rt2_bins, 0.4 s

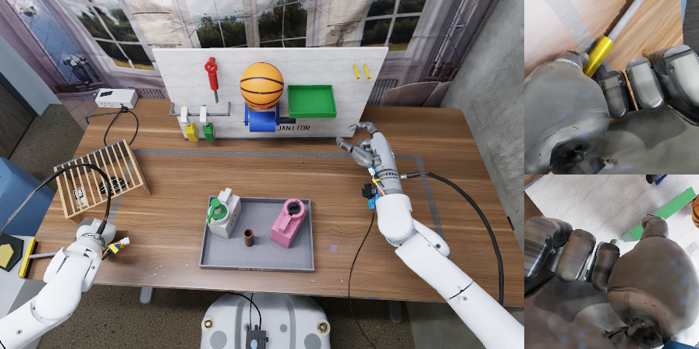R 661 -215 230, 63 65 -42, -72 70 0, 45, tips -61 -132 236, -57 -186 238, -27 -138 139, -6 -140 136, 14 -147 129. L 405 482 15, -17 53 -83, 96 29 0, 15, tips -57 144 234, -58 170 236, -27 136 142, -7 138 139, 12 145 130. Camera 152 3 853, 52 1 -85, 2 -100 -1

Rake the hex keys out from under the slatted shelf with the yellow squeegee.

0 128 128 128 128 128 128 130 128 128 128 128 128 128 128 128 128 128 128 128 128 128 128 128 128 147 128 128 128 255 128 128 128 128 128 128 128 128 128 128 128 128 128 128 128
